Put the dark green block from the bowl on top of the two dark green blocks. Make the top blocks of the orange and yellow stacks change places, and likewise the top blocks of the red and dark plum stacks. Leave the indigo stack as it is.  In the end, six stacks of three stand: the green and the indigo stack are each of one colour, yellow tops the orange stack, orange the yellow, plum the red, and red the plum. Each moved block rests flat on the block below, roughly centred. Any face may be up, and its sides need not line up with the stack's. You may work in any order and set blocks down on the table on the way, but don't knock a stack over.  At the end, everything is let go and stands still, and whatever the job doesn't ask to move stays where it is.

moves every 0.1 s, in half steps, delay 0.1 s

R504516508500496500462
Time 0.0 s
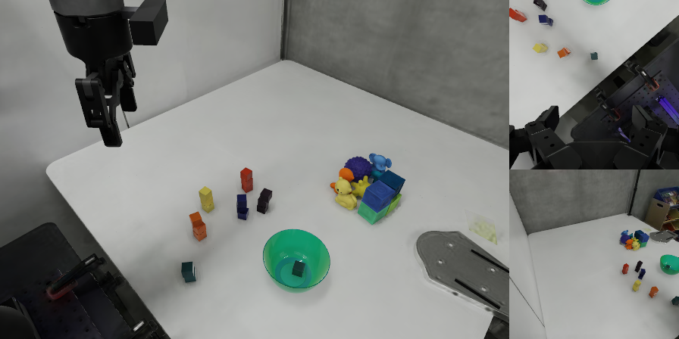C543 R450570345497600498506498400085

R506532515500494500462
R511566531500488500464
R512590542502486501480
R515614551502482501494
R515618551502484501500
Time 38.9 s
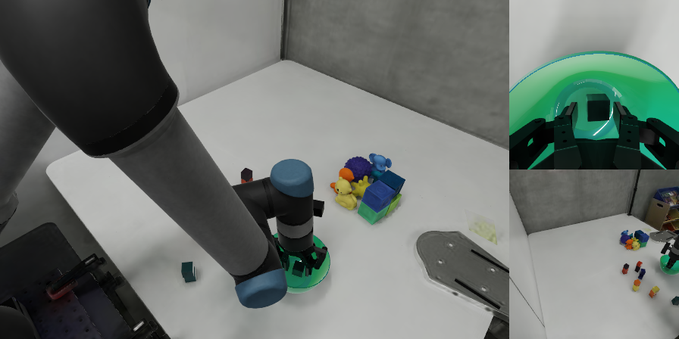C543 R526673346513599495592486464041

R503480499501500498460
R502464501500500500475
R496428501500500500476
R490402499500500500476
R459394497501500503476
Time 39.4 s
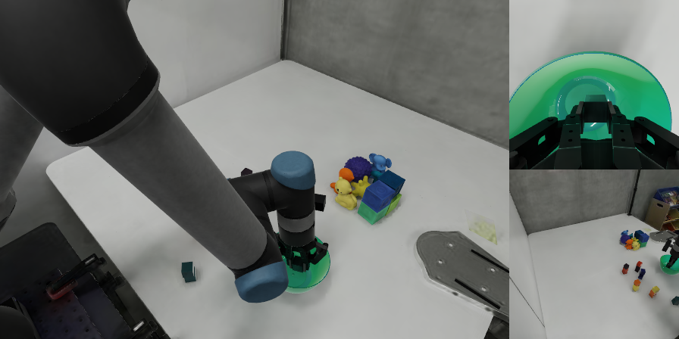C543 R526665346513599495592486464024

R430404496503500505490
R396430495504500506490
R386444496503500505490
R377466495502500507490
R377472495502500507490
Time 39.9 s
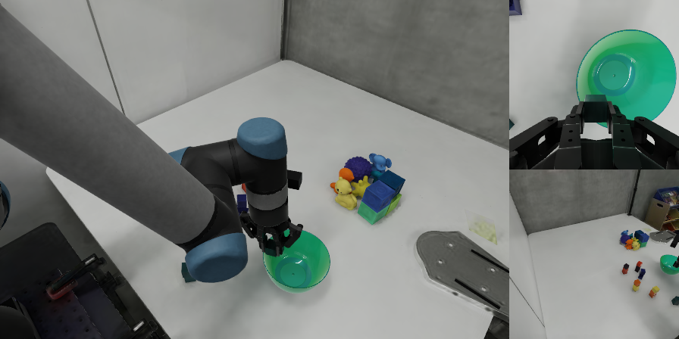C543 R507647345509600496593490464024

R373486494504500508490
R372490493504500508490
R373500494504500508490
R373504494504500508490
R387514497504500506490
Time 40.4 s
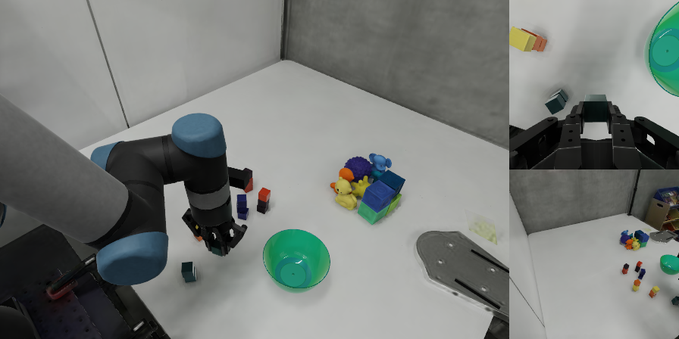C543 R478645343503600498593497463024

R402518497503500505490
R439520499
R465518499
R489510501
R493504502
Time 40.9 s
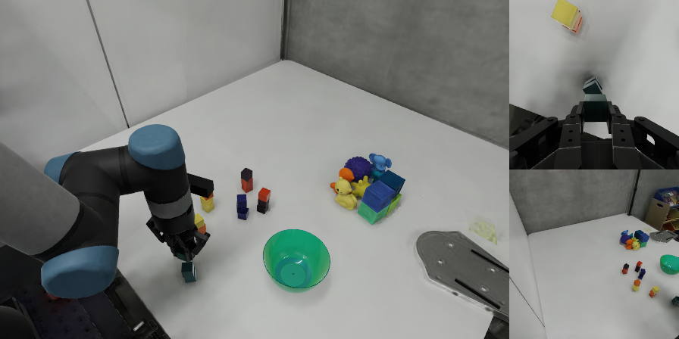C543 R462649342500600500593500463024

hold
hold
hold
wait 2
R500512500
R498526499
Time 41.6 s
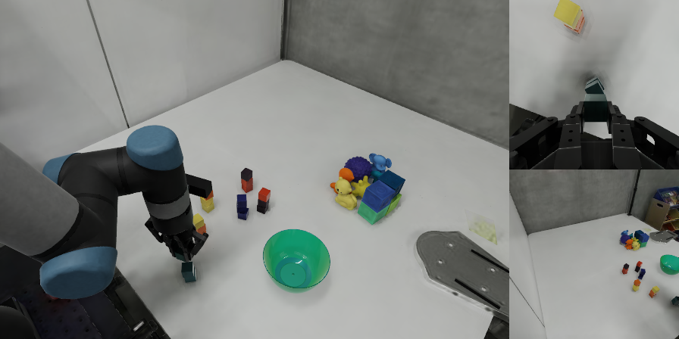C543 R461650342500600500593500463024

R497540501
R497544501
R498540499
R498536499
R498524499
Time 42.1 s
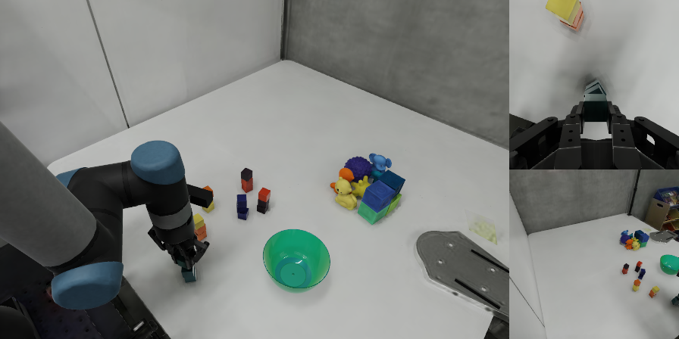C543 R461658342500600500593500463024

R500516500
R501506498502500501523
R501504498502500501523
R501502498500500500523
R500502500499500502515
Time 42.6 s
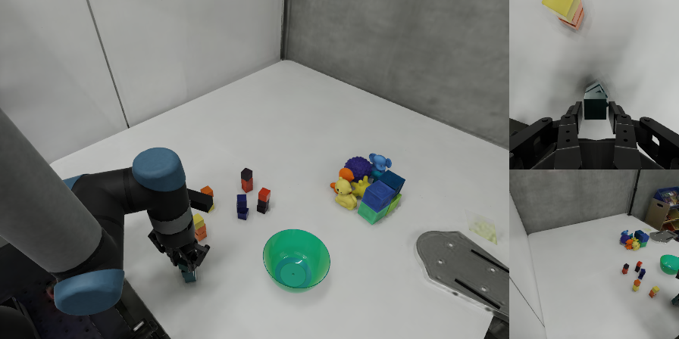C543 R461660342500600501593500464038

hold
hold
hold
hold
R501488498
R501476498
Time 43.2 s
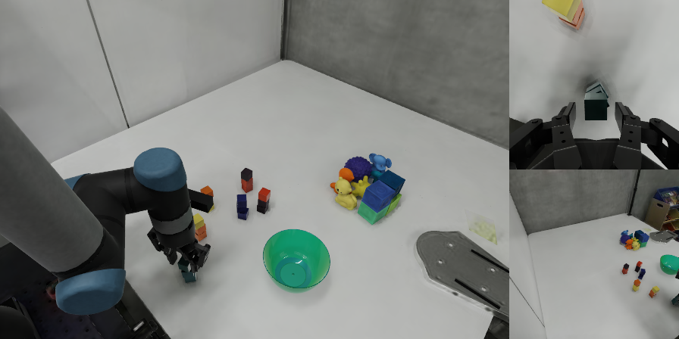C543 R461660342499600500593501464047

R503448499
R502430501
R504408501501500498538
R502400501501500498538
R502404501501500498536
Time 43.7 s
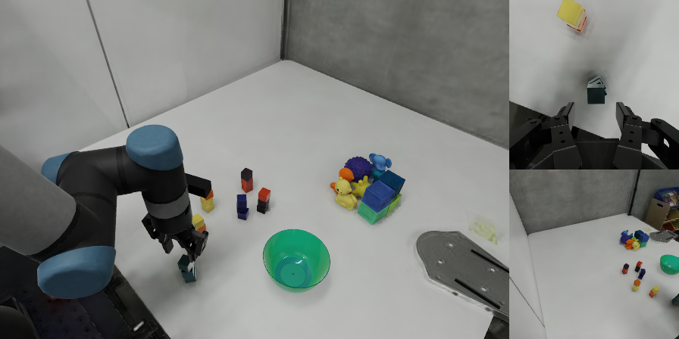C543 R460647342499600500593501464055

R502414501500500500524
R502438501500500500512
R502452501
R502476501
R502488501
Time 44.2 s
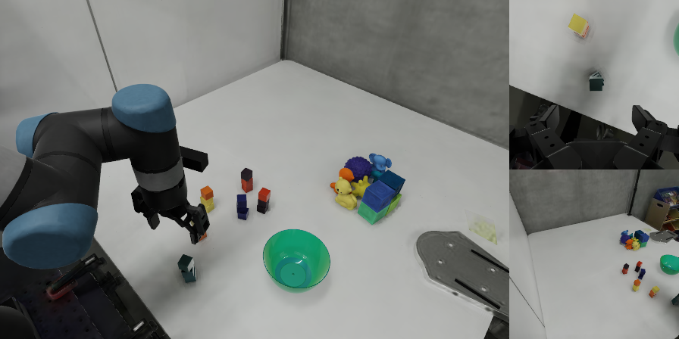C543 R460631342499600500593501464085

hold
hold
hold
hold
hold
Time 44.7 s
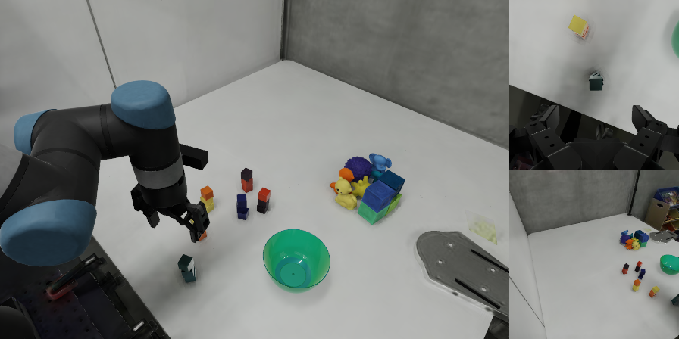C543 R461631342499600500593501464085

hold
hold
hold
hold
hold
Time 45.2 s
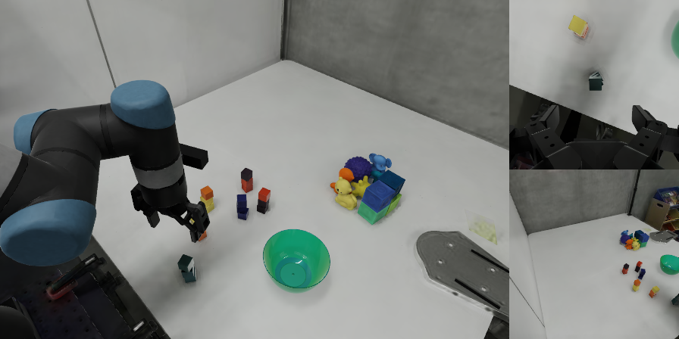C543 R461631342499600500593501464085

hold
hold
hold
hold
hold
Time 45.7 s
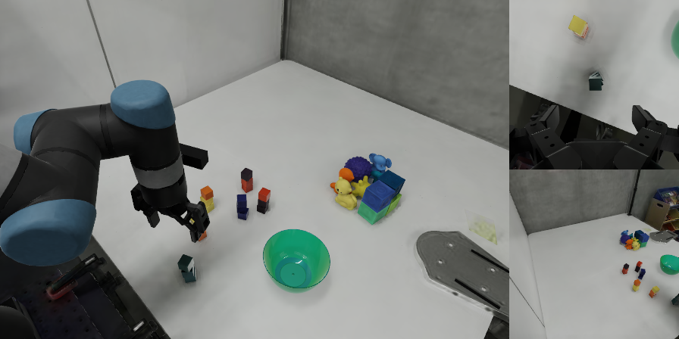C543 R461630342499600500593501464085

done
